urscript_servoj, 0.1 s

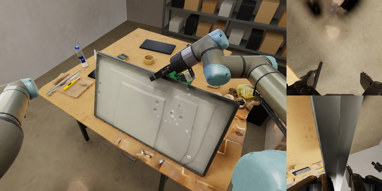R joints 101 -70 76 -111 -45 -43, 604 149 375, 3 73 -68, -88 34 33, 29. L joints 130 -79 101 -124 -92 6, 370 780 211, 16 11 -98, -57 82 0, 88. Camera -21 73 882, 70 14 -70, 20 -98 0
servoj([1.7692, -1.2203, 1.3317, -1.9379, -0.7841, -0.7585]) # right
rq_move(170) # right
servoj([2.2756, -1.3838, 1.7647, -2.1568, -1.6004, 0.1108]) # left
rq_move(0) # left

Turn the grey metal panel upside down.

servoj([1.7096, -1.0813, 1.1666, -1.7405, -0.7004, -0.8259]) # right
rq_move(149) # right
rq_move(1) # left
